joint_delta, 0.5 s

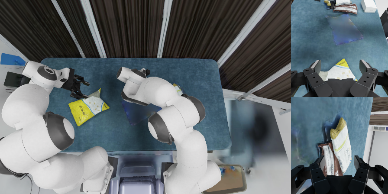R joints 27 33 7 -105 -46 100 6, 522 -98 109, 2 -77 -63, 11 -63 77, 61. L joints 40 0 -9 -133 -37 106 83, 425 348 223, 2 -67 -74, -98 -17 12, 80. Camera 46 -21 1168, 37 2 -93, 9 -100 2

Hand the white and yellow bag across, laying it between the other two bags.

R554606465627455402534500 L508504510530541433495495
